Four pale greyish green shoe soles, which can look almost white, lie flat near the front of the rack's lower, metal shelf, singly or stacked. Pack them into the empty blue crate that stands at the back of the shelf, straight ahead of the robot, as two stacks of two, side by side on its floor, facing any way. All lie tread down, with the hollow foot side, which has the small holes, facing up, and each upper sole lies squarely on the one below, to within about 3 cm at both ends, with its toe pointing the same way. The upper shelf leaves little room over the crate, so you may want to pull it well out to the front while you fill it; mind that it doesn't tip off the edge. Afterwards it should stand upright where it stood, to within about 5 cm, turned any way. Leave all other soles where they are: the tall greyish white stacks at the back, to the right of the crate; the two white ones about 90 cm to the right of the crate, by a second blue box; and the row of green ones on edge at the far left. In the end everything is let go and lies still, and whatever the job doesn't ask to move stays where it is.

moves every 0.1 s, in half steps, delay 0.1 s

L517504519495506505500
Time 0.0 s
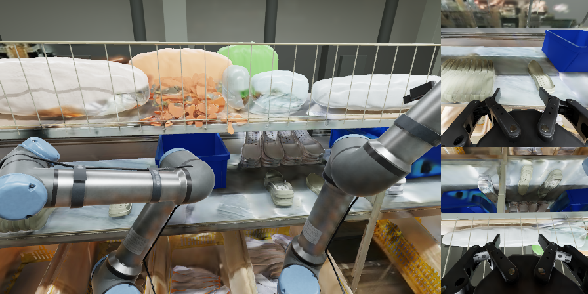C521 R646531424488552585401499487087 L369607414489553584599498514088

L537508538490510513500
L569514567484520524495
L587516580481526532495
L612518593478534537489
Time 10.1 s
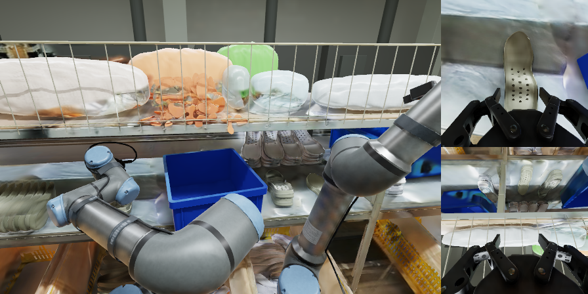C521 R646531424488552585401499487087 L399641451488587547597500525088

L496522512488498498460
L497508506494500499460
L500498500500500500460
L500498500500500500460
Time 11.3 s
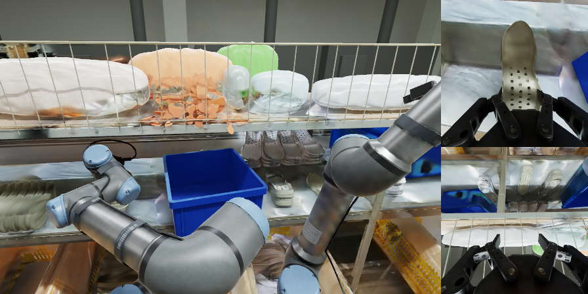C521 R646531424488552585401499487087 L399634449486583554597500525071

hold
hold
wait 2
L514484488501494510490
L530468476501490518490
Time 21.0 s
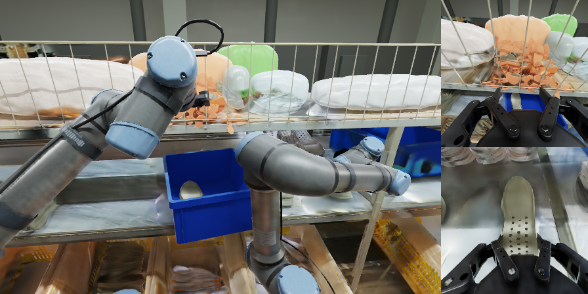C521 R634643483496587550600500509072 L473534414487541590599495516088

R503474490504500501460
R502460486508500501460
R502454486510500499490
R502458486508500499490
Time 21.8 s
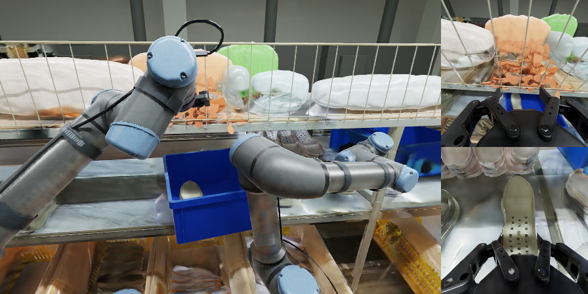C521 R634633479495583556600500509071 L473534414487541590599495516088

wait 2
R481488491503506492490
R460480482506514487490
R422464464510524473490
R402456455513530468490
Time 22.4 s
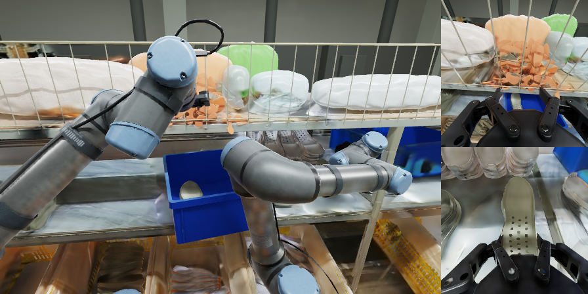C521 R630631477503582558600494503071 L473534414487541590599495516088

R381444442516536460490
R378440439518538460490
R374434435520534461490
R376432433521530465490
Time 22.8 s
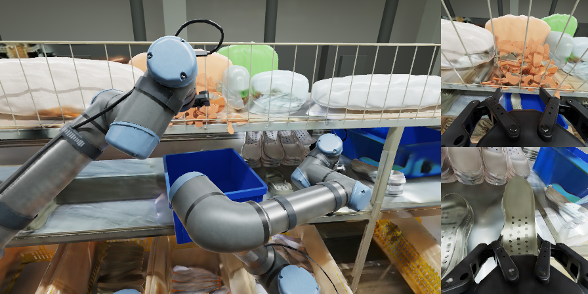C521 R609621467535571561594472480071 L473534414487541590599495516088

R379432431525524469490
R378434433528518474490
R378432435527506480490
R378430437527498484490
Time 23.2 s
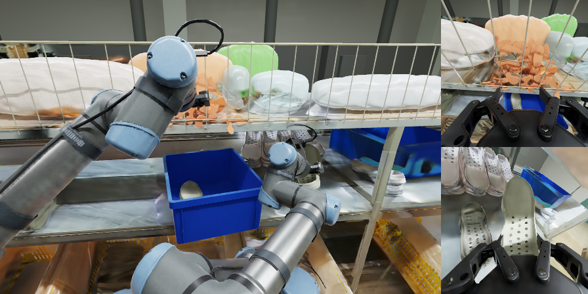C521 R586609455556552565583459462071 L473534414487541590599495516088

R381428446522488491490
R380426452519480495490
R382428464512472502490
R381432470508466503490
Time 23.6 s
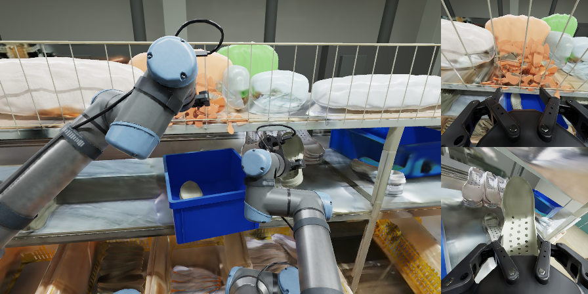C521 R564596445552540575584460463071 L473534414487541590599495516088

R387450483499464508490
R389464488497464510490
R392490494492466513490
R389506496492466515490
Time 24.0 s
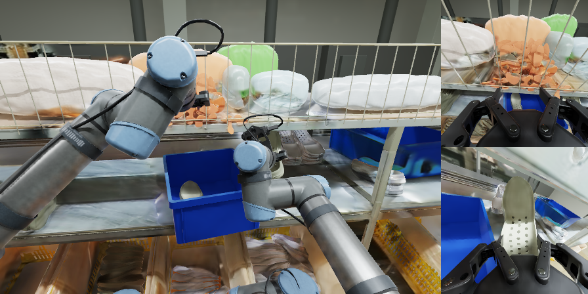C521 R544587442532542585592464483071 L473534414487541590599495516088

R395532499485468518490
R399546501483470518490
R406570506477474517490
R410584509476476515490
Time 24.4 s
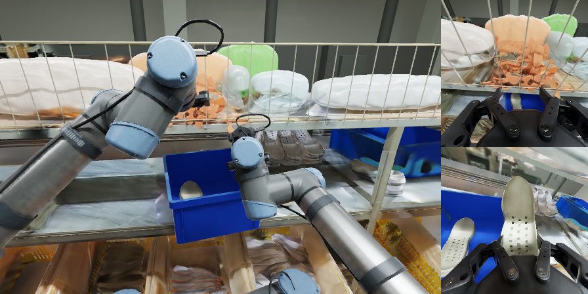C521 R525593442510551585597474504071 L473534414487541590599495516088

R422606519468480513490
R433614527462482513490
R452624539454488511490
R461628543450490511490
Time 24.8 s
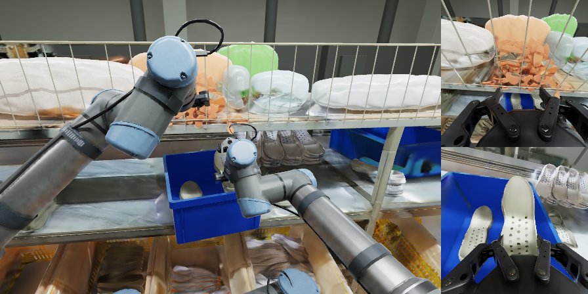C521 R511611445495568573597485521071 L473534414487541590599495516088

R478624541454494509490
R487612536458494510490
R497584522475498506490
R498560512485498504490
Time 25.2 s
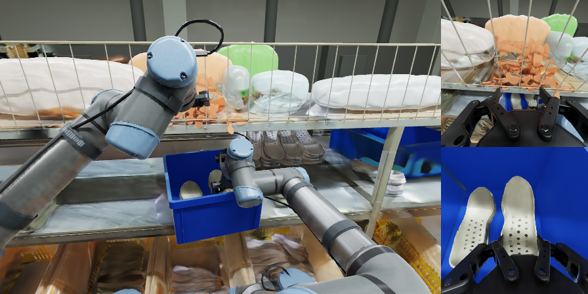C521 R507632452487585551596498527071 L473534414487541590599495516088

R500528500498500500516
R500512502498500500516
R500502500500500500516
R500500500500500500513
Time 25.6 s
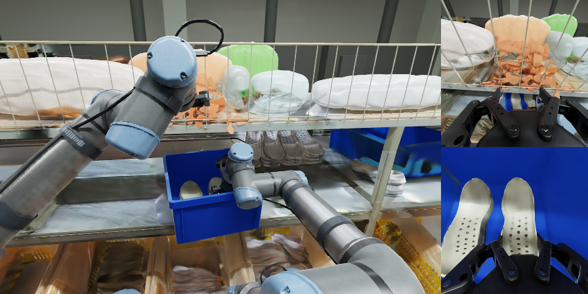C521 R506638453486587548596500527087 L473534414487541590599495516088

R500500500
hold
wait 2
R503482492
R506464485
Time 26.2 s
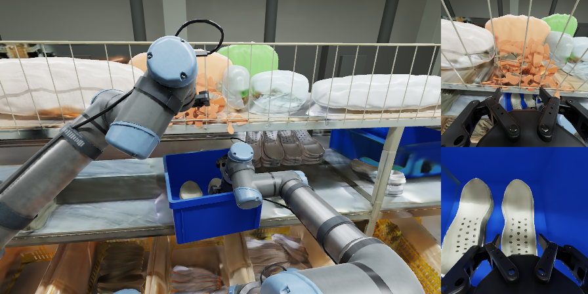C521 R506638453486587548596500527087 L473534414487541590599495516088

R505440477502500502500
R504432476504498503500
R479422491521486511500
R456420508536476519500
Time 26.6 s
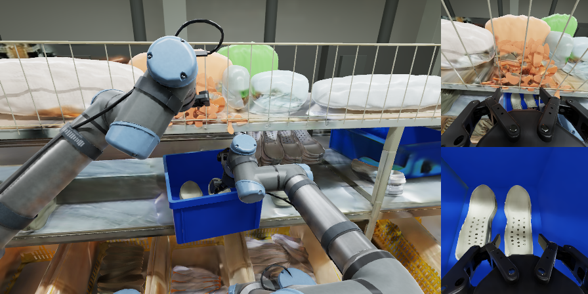C521 R507628449484585550596501529087 L473534414487541590599495516088

R449412533557466527500
R459408544567464528500
R497402558575472525500
R525402564575480525500
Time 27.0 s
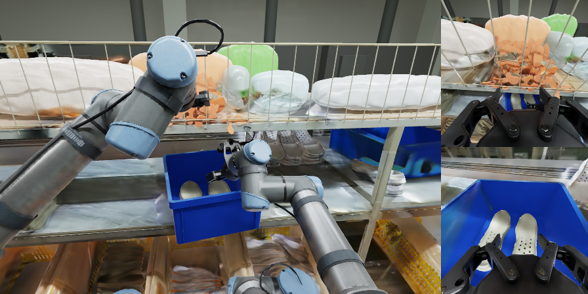C521 R499612455461560570588502548087 L473534414487541590599495516088

R567416567557498525500
R586432563541508526500
R605456554516520527500
R610474551504522527500
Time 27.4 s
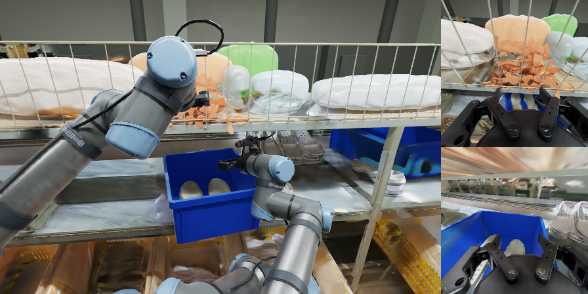C521 R511597467453526584587499549087 L473534414487541590599495516088

R615498541489526523500
R618512538481528519500
R620532526472530510500
R622542520467530505500
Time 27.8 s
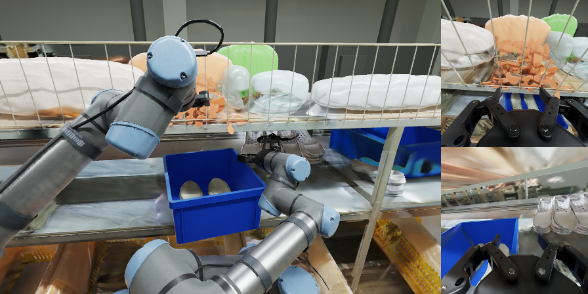C521 R532597474464526590593515533087 L473534414487541590599495516088

R627562505459526490500
R628574493452524481500
R619580475450516470500
R608578469452512469500
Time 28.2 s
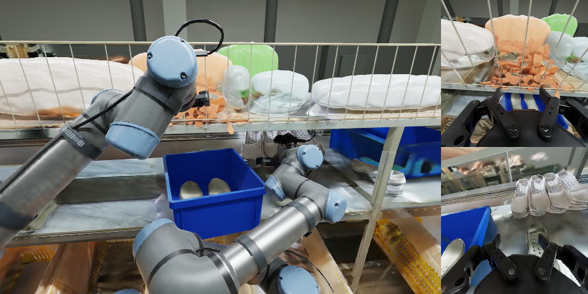C521 R554609475481551584598514513087 L473534414487541590599495516088

R579562469461504474500
R560548475471502479500
R528522486485500490500
R513508494495500495500
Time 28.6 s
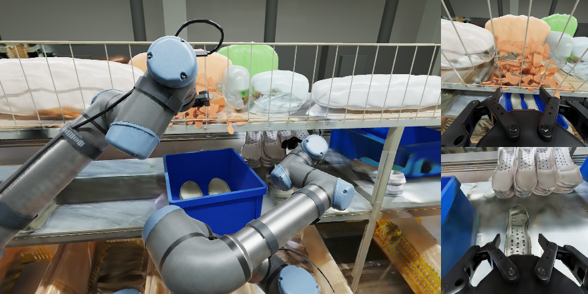C521 R568620470494571570600501508087 L473534414487541590599495516088

hold
hold
hold
hold
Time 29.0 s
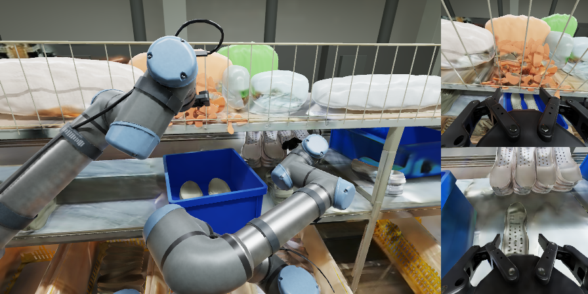C521 R569620469494572569600500508087 L473534414487541590599495516088

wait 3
R491506491494506499500
R485512482488510500500
R485526490488510498500
R493536503494506499500
R497550518
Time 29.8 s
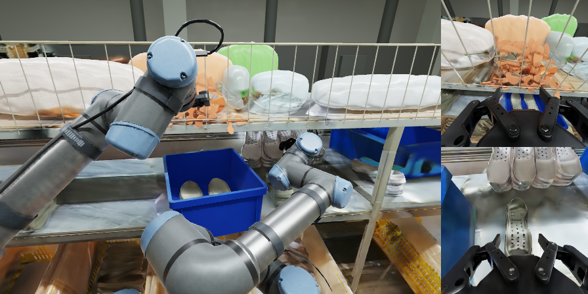C521 R567623467498575566600500503087 L473534414487541590599495516088

R499552520
R499548520
R500540516
R499524508498500500460
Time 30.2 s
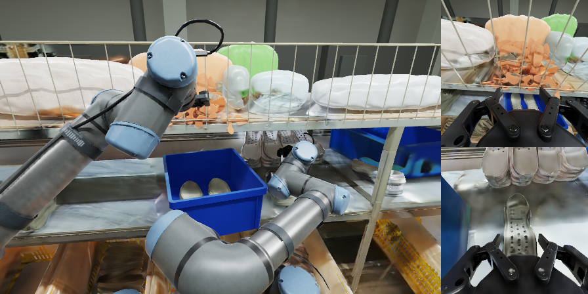C521 R567631471499576566600500502087 L473534414487541590599495516088

R499512504498500500460
R500504500500500500460
R500502500500500502460
R501490496500500500460
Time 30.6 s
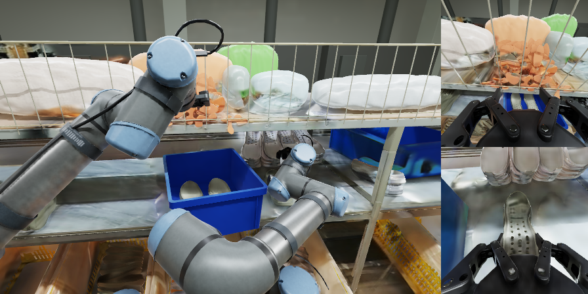C521 R567633472499576565600500502073 L473534414487541590599495516088

R499476490498500500460
R502462486
R503456482
R500460486
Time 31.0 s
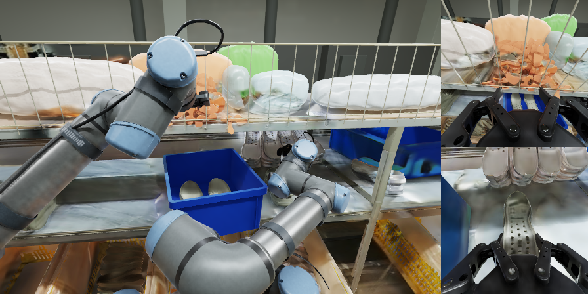C521 R567628470499576565600500502073 L473534414487541590599495516088

R500466488
R499482494
R501492496
hold
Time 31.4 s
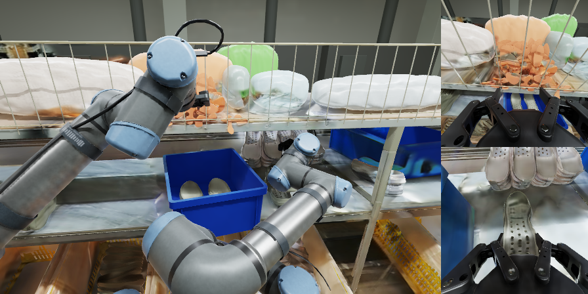C521 R567623468499576565600500502073 L473534414487541590599495516088

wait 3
R503490496507510491490
R503478490513520482490
R504450476527538470490
R503432466536546463490
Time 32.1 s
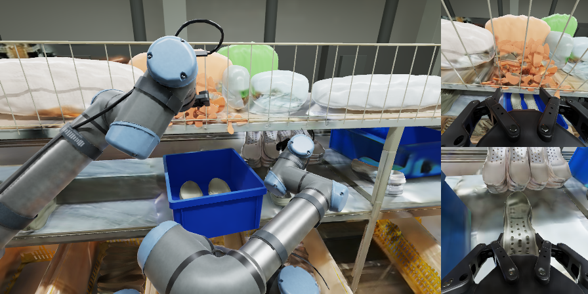C521 R568620467510572569600492494073 L473534414487541590599495516088

R492408446550548463490
R479398434556542466490
R454394428550524475490
R435400434541506480490
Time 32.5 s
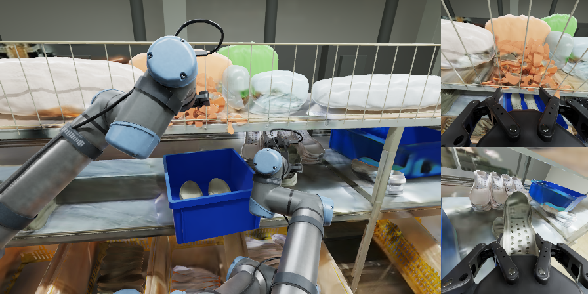C521 R566604457544543579590478462073 L473534414487541590599495516088

R419414448524488487490
R411422459515478492490
R401444473502468498490
R396462480496464501490
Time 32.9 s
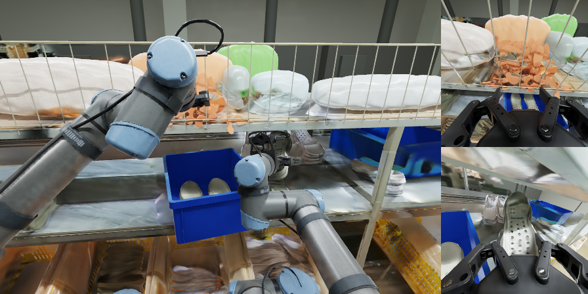C521 R551588447541527587591477465073 L473534414487541590599495516088

R387492487489460506490
R378512490485456508490
R380548494476456511490
R385568497472458510490
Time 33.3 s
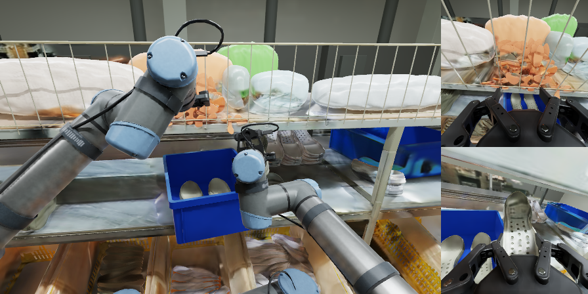C521 R530587445516535592597479491073 L473534414487541590599495516088

R400594507462466511490
R409606515458470510490
R430620534442476510490
R445622544434480510490
